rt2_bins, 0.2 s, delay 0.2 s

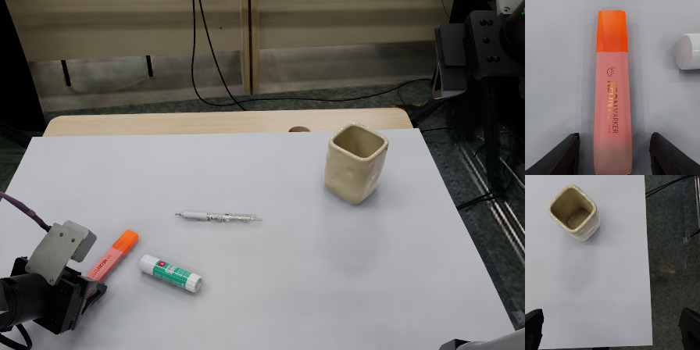R 268 -279 310, 46 -1 -89, -3 -100 0, 90. L 225 221 15, 61 -35 -72, -49 -87 1, 45. Camera -126 -25 578, 71 -3 -70, -4 -100 0

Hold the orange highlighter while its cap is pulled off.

0 128 128 128 128 128 128 0 128 128 128 128 128 128 124
